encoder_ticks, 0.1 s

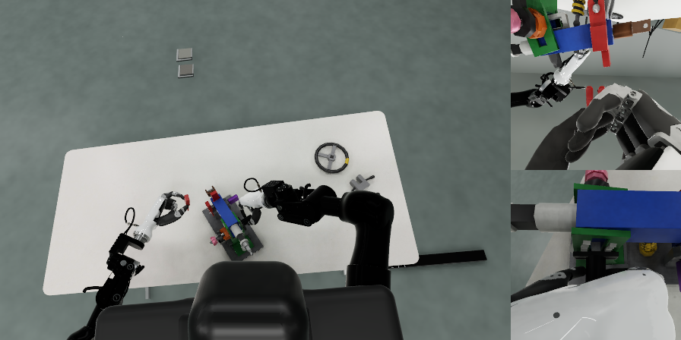R joints 86 -14 -19 81 -47 12 -13, 349 -4 104, -50 41 -77, 84 46 -30, 21, tips -36 125 220, -31 162 204, -40 120 159, -60 125 150, -80 130 142. L joints 5 33 -73 -101 64 -6 2, 397 179 192, 31 -95 10, 94 29 -16, 21, tips 36 125 222, 32 164 207, 41 123 159, 61 128 151, 82 135 145. Camera 22 -29 1224, 41 -1 -91, -6 -100 -2
3029,1889,1826,2965,1513,2185,1899,21,-36,125,220,-31,162,204,-40,120,159,-60,125,150,-80,130,142,2109,2421,1219,902,2776,1981,2075,21,36,125,222,32,164,207,41,123,159,61,128,151,82,135,145

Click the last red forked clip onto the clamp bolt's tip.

3029,1889,1826,2965,1513,2185,1899,0,-36,125,220,-31,162,204,-40,120,159,-60,125,150,-80,130,142,2128,2422,1212,887,2763,1987,2069,0,36,125,222,32,164,207,41,123,159,61,128,151,82,135,145
